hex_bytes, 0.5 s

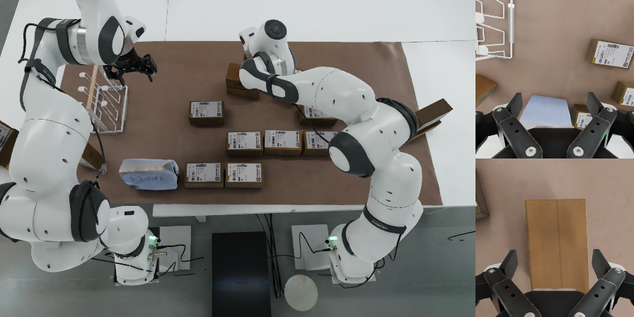R 14 993 776, -27 92 28, 26 -21 94, 88. L -339 818 598, 0 100 -1, 99 0 17, 88. Camera 1135, -1 93 37, 100 1 0

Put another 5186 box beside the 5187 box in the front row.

7F87E78887F6802801000800800800800800800001
